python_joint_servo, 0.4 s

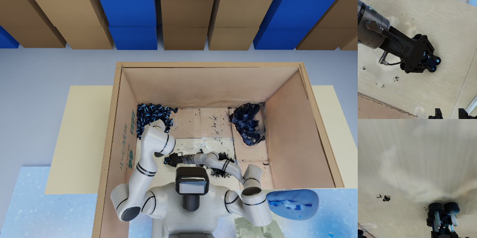R joints 23 113 -141 -81 -113 -34 309, 229 101 41, 8 74 -66, -99 10 -1, 23. L joints -131 -91 65 -96 130 33 4, 300 155 150, 0 1 -100, -37 93 1, 32. Camera 40 57 1237, 37 -2 -93, -1 -100 2
right.servo_j([0.408, 1.976, -2.455, -1.408, -1.973, -0.596, 5.390])
right.gripper.move(0.023)
left.servo_j([-2.288, -1.594, 1.127, -1.682, 2.266, 0.584, 0.076])
left.gripper.move(0.032)

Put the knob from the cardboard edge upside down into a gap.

right.servo_j([0.428, 1.964, -2.484, -1.400, -1.940, -0.558, 5.396])
right.gripper.move(0.035)
